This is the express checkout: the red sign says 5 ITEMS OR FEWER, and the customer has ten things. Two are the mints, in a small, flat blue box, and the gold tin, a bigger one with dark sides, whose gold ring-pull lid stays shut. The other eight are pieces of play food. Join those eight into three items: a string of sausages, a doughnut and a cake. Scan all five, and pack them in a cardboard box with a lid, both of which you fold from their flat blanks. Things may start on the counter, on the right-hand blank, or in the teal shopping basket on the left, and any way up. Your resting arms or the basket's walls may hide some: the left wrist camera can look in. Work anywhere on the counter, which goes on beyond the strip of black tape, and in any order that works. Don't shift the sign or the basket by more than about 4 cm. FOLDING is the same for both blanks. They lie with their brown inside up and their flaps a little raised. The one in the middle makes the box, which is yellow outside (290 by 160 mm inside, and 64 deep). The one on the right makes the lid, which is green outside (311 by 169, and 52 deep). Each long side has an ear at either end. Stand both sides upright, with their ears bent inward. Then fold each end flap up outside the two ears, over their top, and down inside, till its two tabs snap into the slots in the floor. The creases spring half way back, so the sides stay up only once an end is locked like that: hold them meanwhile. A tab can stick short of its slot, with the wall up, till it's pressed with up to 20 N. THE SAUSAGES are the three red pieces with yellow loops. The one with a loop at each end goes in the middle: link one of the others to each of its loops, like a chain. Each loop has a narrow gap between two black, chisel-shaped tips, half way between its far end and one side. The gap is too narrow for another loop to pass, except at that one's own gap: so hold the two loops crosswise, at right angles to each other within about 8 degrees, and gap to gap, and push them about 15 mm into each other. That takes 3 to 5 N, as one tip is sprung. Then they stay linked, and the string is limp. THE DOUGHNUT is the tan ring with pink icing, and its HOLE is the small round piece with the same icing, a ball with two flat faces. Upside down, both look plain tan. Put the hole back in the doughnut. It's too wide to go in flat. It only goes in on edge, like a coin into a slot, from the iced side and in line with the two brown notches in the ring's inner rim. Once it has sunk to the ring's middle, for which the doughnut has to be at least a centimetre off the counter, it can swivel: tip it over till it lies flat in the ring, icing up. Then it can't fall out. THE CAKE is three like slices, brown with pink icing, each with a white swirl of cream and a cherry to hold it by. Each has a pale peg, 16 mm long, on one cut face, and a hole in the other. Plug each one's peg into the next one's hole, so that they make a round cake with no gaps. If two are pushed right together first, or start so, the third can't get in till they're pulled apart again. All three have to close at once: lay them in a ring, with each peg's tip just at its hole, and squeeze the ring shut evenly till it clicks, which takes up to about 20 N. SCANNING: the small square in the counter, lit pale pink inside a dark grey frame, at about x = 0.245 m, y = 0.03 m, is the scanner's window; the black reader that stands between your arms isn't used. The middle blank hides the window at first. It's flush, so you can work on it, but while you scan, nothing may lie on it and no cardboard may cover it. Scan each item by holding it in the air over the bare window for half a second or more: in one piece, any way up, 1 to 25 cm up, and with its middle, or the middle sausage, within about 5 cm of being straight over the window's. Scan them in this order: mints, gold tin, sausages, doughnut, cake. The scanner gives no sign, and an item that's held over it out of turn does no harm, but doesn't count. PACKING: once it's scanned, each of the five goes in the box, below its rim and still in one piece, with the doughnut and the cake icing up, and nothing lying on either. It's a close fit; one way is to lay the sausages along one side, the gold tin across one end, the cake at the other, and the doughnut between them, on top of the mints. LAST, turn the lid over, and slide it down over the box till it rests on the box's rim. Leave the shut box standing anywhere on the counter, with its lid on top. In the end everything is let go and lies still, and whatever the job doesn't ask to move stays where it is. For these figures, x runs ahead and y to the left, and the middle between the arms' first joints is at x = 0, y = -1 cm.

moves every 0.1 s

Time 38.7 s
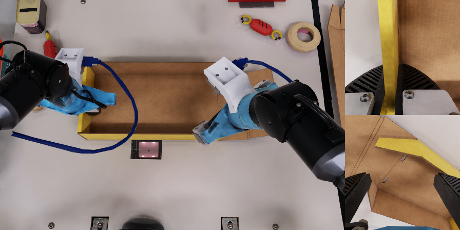C574 R525653291482596523419499441096 L450665299501600507600499499011

R499486463503499503500
R499489471502499502500
R500491472503498502500
R501492468503497502500
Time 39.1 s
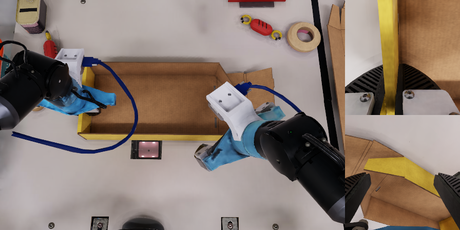C574 R526653280481596523420499440096 L450665299501600507600499499011

R502494462502497502500
R500507475500498501500
R498521489498499499500
R497525499498500499500
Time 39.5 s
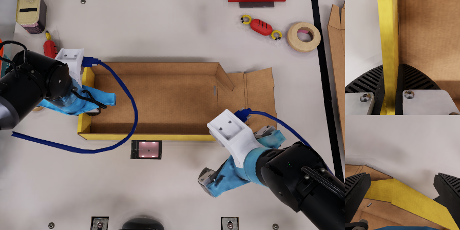C574 R528659270483597519422499438096 L450665299501600507600499499011

R495514505
R495501506
R489493520503500502500
R484491532503500502500
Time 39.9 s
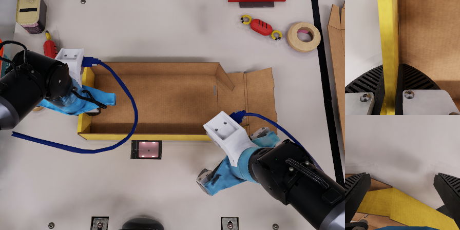C574 R527664271485598516421498438096 L450665299501600507600499499011

R477489541504499503500
R473487545505499503500
R479487533505499503500
R486487522504500503500
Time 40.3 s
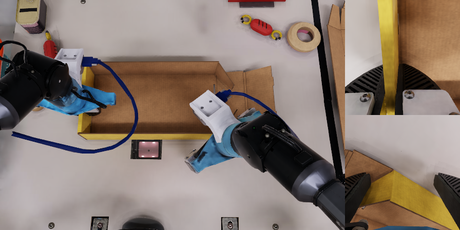C574 R522664280486598516421499438096 L450665299501600507600499500011

R491487513504500503500
R493486511504500503500
R500484497505499504500
R507481484505498504500
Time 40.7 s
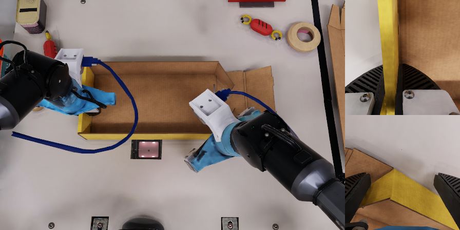C574 R522664280485597517422499438096 L450665299501600507600499500011

R512481475505498504500
R518482473505496504500
R523483473505495504500
R524484475504495504500
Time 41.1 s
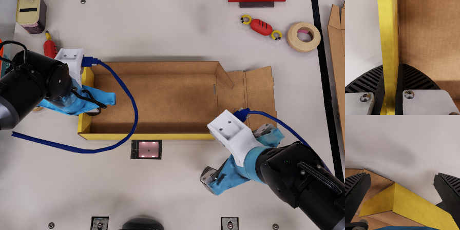C574 R529661272483596520424500435096 L450665299501600507600499500011

R528488485503495504500
R533491494503494505500
R533492499503493505500
R521492501503494504500
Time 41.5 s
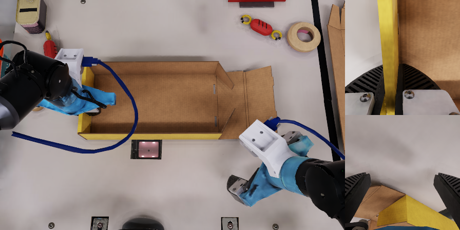C574 R542661268479596520427498432096 L450665299501600507600499500011

R515491501504495503500
R514491502505497503500
R515491502505498504500
R512492502504498504500
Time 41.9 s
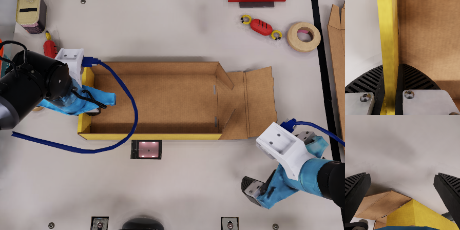C574 R548661267477595521428498430096 L450665299501600507600499499011

R508491503504498503500
R505491503504498503500
R504491503504498503500
R504491503504498503500
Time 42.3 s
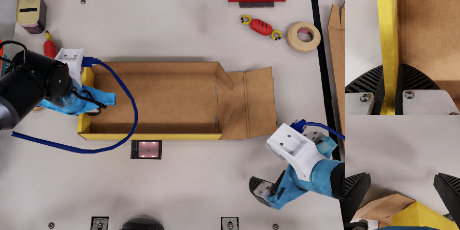C574 R552661267476595522429498430096 L450665299501600507600499499011

R504491503504498502500
R503491503504499502500
R500491503504499502500
R498490503503499502500
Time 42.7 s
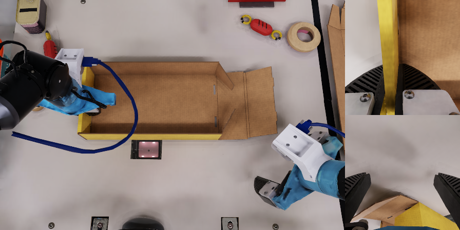C574 R554661268476594523430499429096 L450665299501600507600499499010

R496490503503499502500
R496490504503499502500
R496490504503499502500
R496490504503499502500
R496490505504500502500
R496490505504500502500
R496490505503500502500
R496490504503500502500
R496490504503500503500
R496490504503500502500
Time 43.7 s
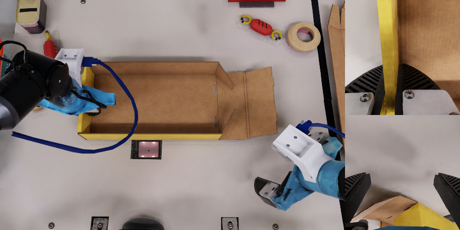C574 R554661267475594522430499429096 L450665299501600507600499499010

R496490504503499502500
R496490505503499502500
R496490504503499502500
R491496515502498509500
R487502526500497517500
R483504536499496522500
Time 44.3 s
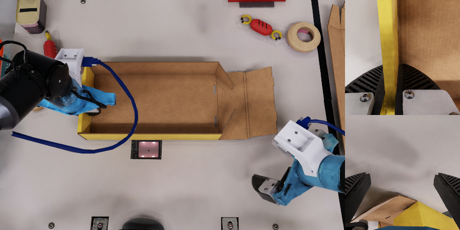C574 R552664270466592518431489428096 L450665299501600507600499499011

R482504541499496523500
R481497533502497517500
R481492522503499511500
R500500500500500500500
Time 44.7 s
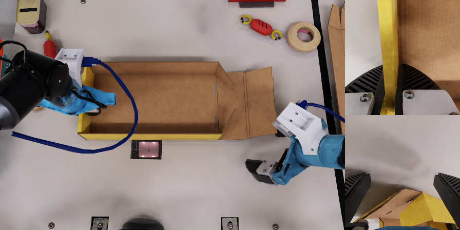C574 R549666277453587516434478428095 L450665299501600507600499499011

R500500500500500500500
R505500498
R505499499
R504499499
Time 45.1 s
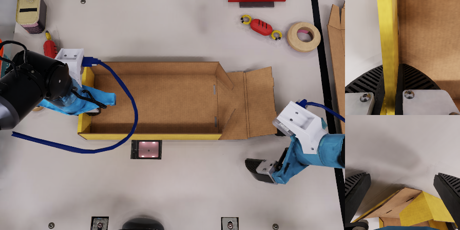C574 R549666277453587516435478427095 L450665299501600507600499499011

R503499499
R503499499
R503499499
R503499499
R502499499
R502499499
R502499499
R502499499
R502499499
R502499499
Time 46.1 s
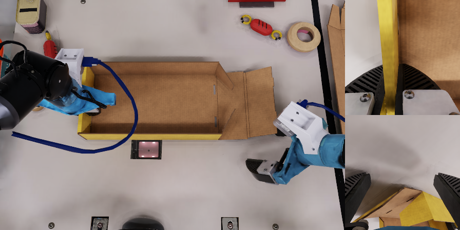C574 R549666277453587516435478427095 L450665299501600507600499499011

hold
hold
hold
hold
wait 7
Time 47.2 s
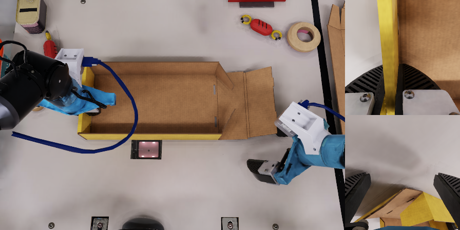C574 R549666277453587516435478428095 L450665299501600507600499499011

hold
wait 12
R499497501
R498492502
R497489503
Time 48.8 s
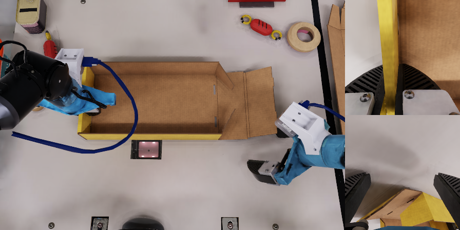C574 R550666276453587515434476429095 L450665299501600507600499499011

R497490504
R498491507
R498492508504498500500
R498493509504498500500
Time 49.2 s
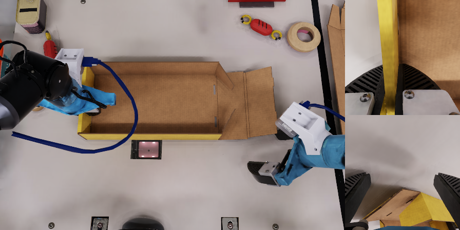C574 R549666275453587513433475430095 L450665299501600507600499499011

R498493509504499500500
R499493509504499499500
R499493508504499499500
R499493508505498500500
R499493509505498500500
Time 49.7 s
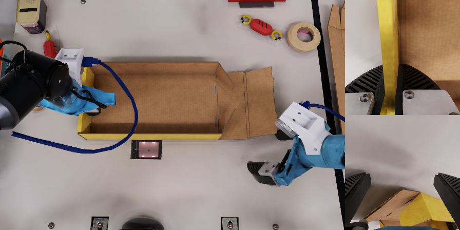C574 R549666275453588513433475430095 L450665299501600507600499499011

R498493509505498500500
R498493509505498500500
R498493509505498500500
R498493509505498500500
R498493509505498500500
R494493513506498502500
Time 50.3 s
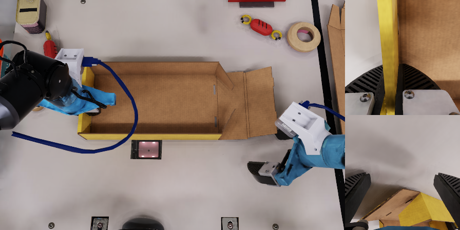C574 R549665275453587513434476429095 L450665299501600507600499499011

R491493515506498505500
R488496513504499505500
R486500508502499504500
R485502505500500503500
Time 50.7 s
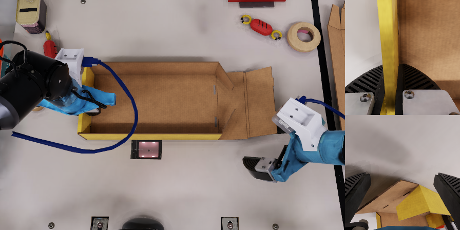C574 R546664278449585515437475427095 L450665299501600507600499499011

R485503504
R491503504
R496504503
R493498502504502496500
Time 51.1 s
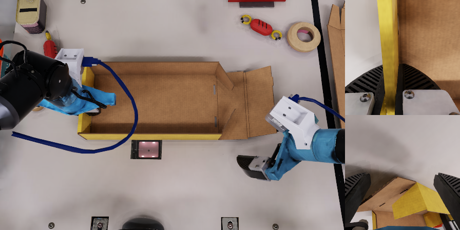C574 R543664279449584516438476426096 L450665299501600507600499499011

R489492503510502491500
R486486503510502486500
R486484503507502483500
R486485502502502483500
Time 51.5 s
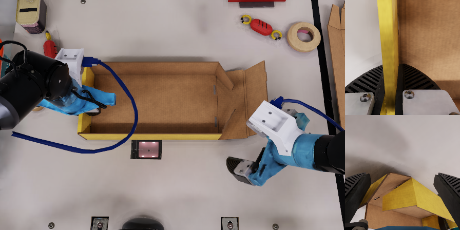C574 R537660278462590521436491423096 L450665299501600507600499499011

R486483505501503484500
R485483507501503487500
R483483507500503488500
R491486509495506497490
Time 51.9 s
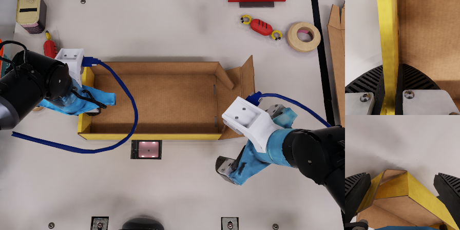C574 R533655279476595520434500425094 L450665299501600507600499499011

R500491511491510505490
R496494513494508506475
R487494513498505503479
R480493513501503500489
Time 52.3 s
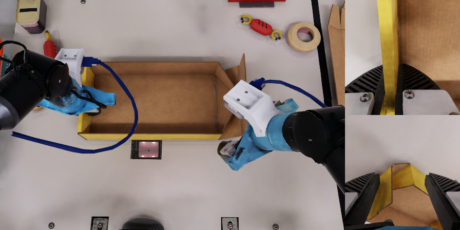C574 R532652282475595517429494430067 L450665299501600507600499499011

R478493512502503499500
R478493514503503498500
R478493515503503498500
R482495516503495500477
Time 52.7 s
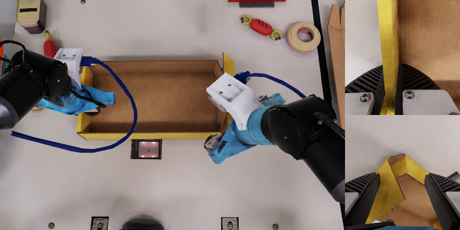C574 R526650285479596518427497432062 L450665299501600507600499500011

R485497516502488501477
R488499514502482501488
R487500512501480501500
R488500513501480501500
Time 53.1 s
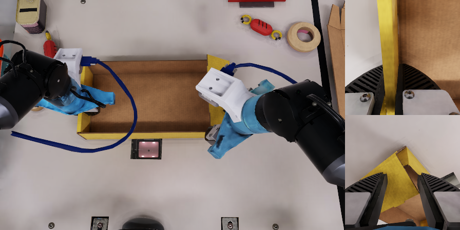C574 R523650288476596514441497419045 L450665299501600507600499501011

R488501513501480501500
R489503512501480502488
R491505511502480502488
R492507509502480502491
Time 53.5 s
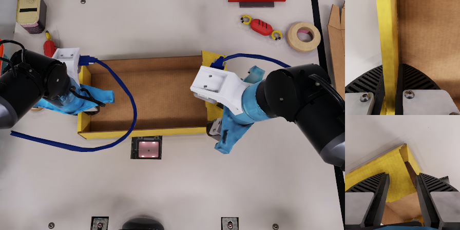C574 R521650291473596509461498408037 L450665299501600507600499503011

R492511506501480501495 L502500499500504500490
R494509508501481501500 L502500499500504500490
R495506510502482501500
R496506511503482501500
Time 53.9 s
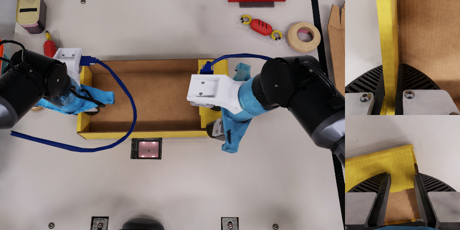C574 R520652292471596502482497402034 L450665299501600507600499500011

R496506511503482501500
R497504507502487501500
R499504505501493500500
R500504503
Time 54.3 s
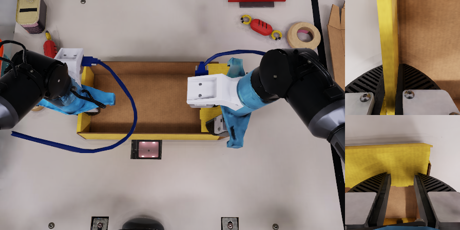C574 R519653293470595501496499400034 L450665299501600507600499498011

R500504503
R500504504
R500504504
R500504504
R500504503
R500504503
R500504503
R500504503
R500504503
R500504503
R500504503
R500503503
R500503502
